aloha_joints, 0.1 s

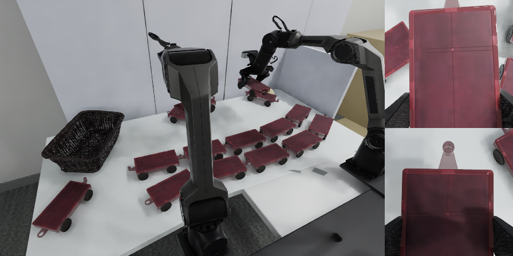R joints 17 120 -109 -8 61 21, 501 -187 172, 38 0 -93, -5 -100 -2, 75. L joints -11 109 -88 -24 61 79, 408 148 177, 16 -40 -90, -97 -22 -7, 75. Camera -229 435 569, 74 -33 -58, -41 -91 0
[-0.192, 1.895, -1.536, -0.423, 1.061, 1.379, 0.75, 0.290, 2.098, -1.899, -0.147, 1.065, 0.369, 0.75]

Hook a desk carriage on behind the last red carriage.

[-0.273, 1.939, -1.620, -0.408, 1.082, 1.351, 0.62, 0.337, 2.068, -1.862, -0.262, 1.094, 0.677, 0.62]
